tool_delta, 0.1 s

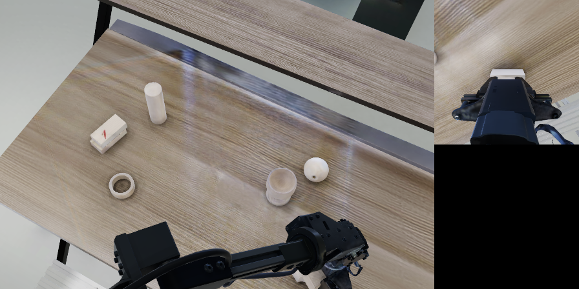R 153 749 191, 0 100 0, 49 0 -87, 29. Camera 810, 0 88 48, 100 0 0

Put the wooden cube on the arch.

R500500500500500500489
